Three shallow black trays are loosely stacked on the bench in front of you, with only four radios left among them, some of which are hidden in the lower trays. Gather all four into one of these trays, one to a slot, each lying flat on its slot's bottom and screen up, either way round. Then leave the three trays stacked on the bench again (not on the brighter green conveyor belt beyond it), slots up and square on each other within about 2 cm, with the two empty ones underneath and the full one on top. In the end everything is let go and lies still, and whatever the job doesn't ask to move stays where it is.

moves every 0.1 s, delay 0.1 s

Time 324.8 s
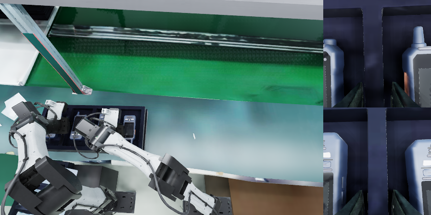C565 R453688311501583555600499499030 L397687313501592540600499498030

R499464506 L495463505503500503500
R500453506 L496456504503500503500
R523457504501501501505 L494452498503500501509
R545466503500501500505 L491451492503500500509
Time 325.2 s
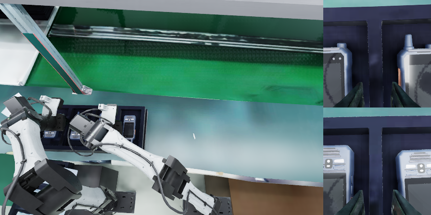C565 R454677311502583555600499499031 L396677314502592540600498498032

R570474500499500498508 L484453489506500501520
R579470499500499501506 L476458487508500503517
R583472496500498501508 L479471489507501502513
R583478494498497500505 L485481493506502502506
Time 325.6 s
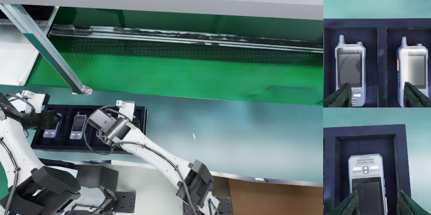C565 R475669310503584554600499495041 L392662311502590544600498500056

R581485494497496499508 L492492497503503501500
R580488493497496498506 L496497497502502501500
R578489492497495498508 L497499498
R577489492497494499505 L496499497
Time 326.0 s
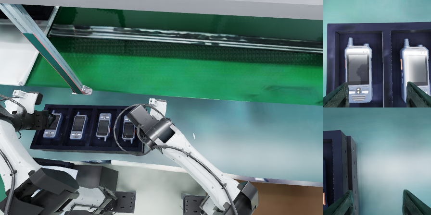C565 R503663308504586551600500493052 L390658310503588547600498499060

R567491492497494499506 L496499497
R558494491497493498500 L496499497
R539499490497492498500 L496500497
R527503491497492497500 L496500497
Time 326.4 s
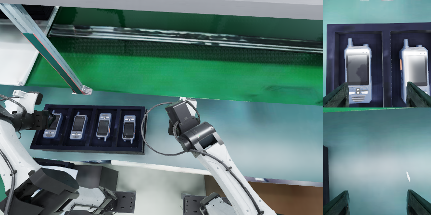C565 R526658307503586551600501492059 L390658310503588548600497499060

R512505492497493498500 L496500497
R506506493497495498500 L496500497
R503505493497496498500 L496500497
R504505494498497499500 L496500497
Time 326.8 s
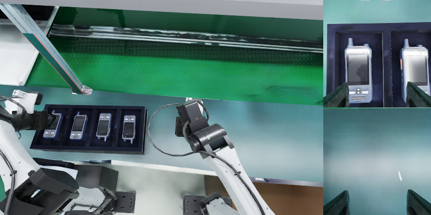C565 R530658306501587550600501496059 L390658310503588548600498499060

R504504495 L498500498
R504504495
R503504495
R504504495
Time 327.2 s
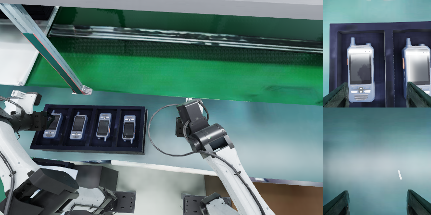C565 R530658306501587549600501497059 L389658310502588548600499498060

R504503496
R504503496
R504503496
R503503496
R503503496
R503502497
R503502497
R502502497
